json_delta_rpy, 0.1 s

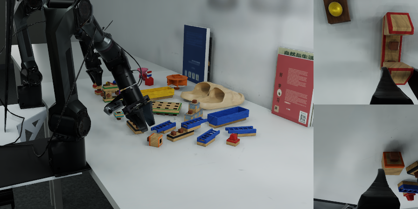R 245 -253 59, 31 -38 -87, 78 63 0, 47. L 284 333 56, 23 1 -97, 9 -100 1, 31. Camera -200 -1169 451, 44 84 -30, 89 -46 1

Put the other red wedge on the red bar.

{"left": {"position": {"x": -0.1, "y": -0.1, "z": -0.4}, "grip": 0.00}}
